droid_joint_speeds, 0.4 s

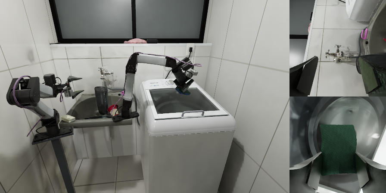R joints -119 99 92 -48 -28 -10, -140 -627 204, 15 -68 -72, -96 7 -27, 64. L joints -11 48 17 31 81 89, 184 29 240, -4 -100 0, -1 0 -100, 86. Camera -873 43 535, 83 -41 -38, -45 -90 0

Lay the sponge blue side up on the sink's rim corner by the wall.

[0.08, -0.23, -0.12, -0.43, -0.10, -0.18, 0.73, 0.00, 0.00, 0.00, 0.00, 0.00, 0.00, 0.00]
